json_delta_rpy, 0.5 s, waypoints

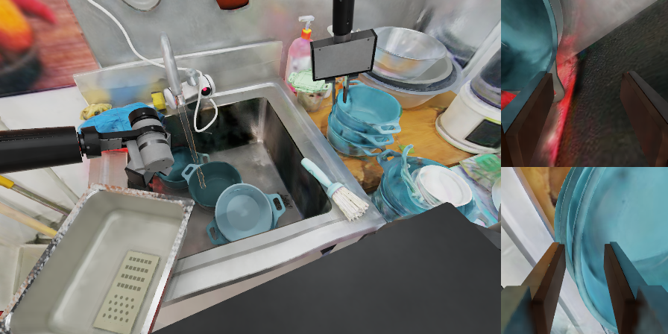R 557 -466 359, -14 -21 -97, -41 -88 25, 22. L 635 89 176, 30 18 -94, -75 66 -11, 37. Base. Head -22 53. Camera 130 -22 772, 56 -23 -79, -37 -93 1

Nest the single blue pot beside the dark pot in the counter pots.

{"right": {"position": {"x": 22.8, "y": 71.7, "z": 51.4}, "rotation": {"roll": 10.8, "pitch": -3.8, "yaw": 22.9}, "grip": 0.50}, "left": {"position": {"x": 0.1, "y": 0.0, "z": 0.0}, "rotation": {"roll": -0.1, "pitch": 0.0, "yaw": 0.0}}, "head": {"pan": 0.1, "tilt": -0.1}}
